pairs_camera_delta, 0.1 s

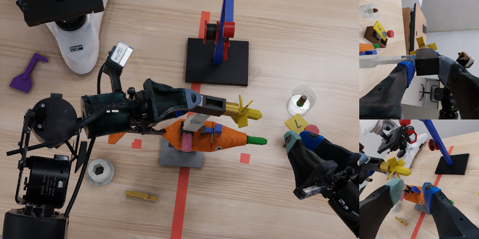R 169 25 674, -50 -69 52, 78 -10 62, 26. L 18 -25 683, 94 -16 30, 26 -22 -94, 27. Camera 910, 0 -32 -95

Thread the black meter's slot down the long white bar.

R: position x=+0 y=+0 z=+0 grip=+1 | L: position x=+0 y=+1 z=+4 rotation rx=+0.1 ry=+0.4 rz=+0.0 grip=-27
